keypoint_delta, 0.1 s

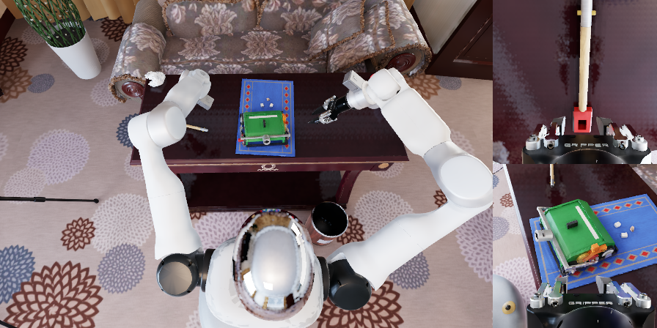R 254 873 647, -54 82 20, 35 0 94, 42. L -311 1015 749, -48 87 13, -26 0 -97, 46. Camera 1054, 0 89 46, 100 -1 0

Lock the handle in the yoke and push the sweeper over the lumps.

R500500500499500496502500504 L494511498499498502500498502
